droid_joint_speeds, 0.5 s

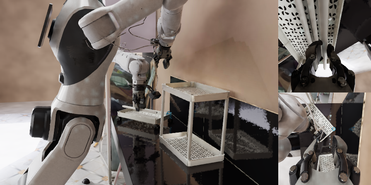R joints -140 68 150 -102 22 -13 36, 385 67 341, 8 56 -82, 99 -14 0, 37. L joints 25 -47 0 -113 27 15 -77, 287 148 89, -1 0 -100, -83 -56 1, 11. Camera -169 -1154 448, 33 93 -19, 94 -33 0

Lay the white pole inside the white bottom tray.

[0.00, 0.00, 0.00, 0.00, 0.00, 0.00, 0.00, 0.68, -0.01, -0.02, 0.08, 0.06, 0.00, 0.00, 0.08, 1.00]
